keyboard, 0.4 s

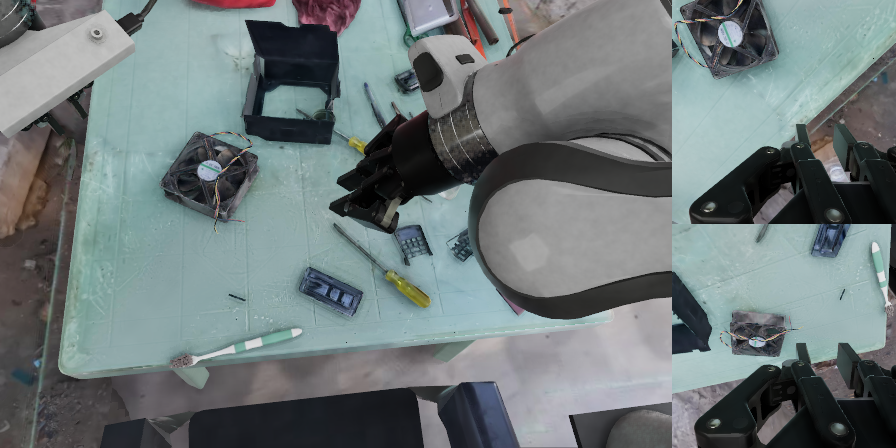R 46 476 262, -52 84 11, -25 -3 -97, 31. L -287 472 353, -5 99 12, -68 5 -73, 28. Camera 704, 6 90 43, 100 -7 0

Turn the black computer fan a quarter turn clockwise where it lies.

R> a35 f27 s21 q6 L> d23 f22 w5 k1 q4 l1 x1
